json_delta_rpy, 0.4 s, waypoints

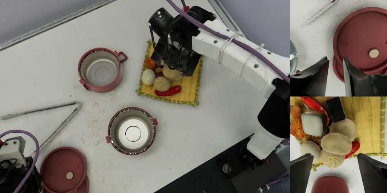R 365 -221 103, 15 -20 -97, -82 -57 -1, 76. L 263 301 80, 40 -13 -91, -29 -96 1, 24. Camera 158 2 775, 23 -14 -96, -48 -88 1

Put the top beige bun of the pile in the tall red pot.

{"right": {"position": {"x": 1.8, "y": -5.5, "z": -28.1}, "rotation": {"roll": -1.5, "pitch": 0.5, "yaw": -4.2}, "grip": 0.87}, "left": {"position": {"x": 0.5, "y": 0.0, "z": 0.2}, "rotation": {"roll": -0.3, "pitch": 0.0, "yaw": -0.7}}}
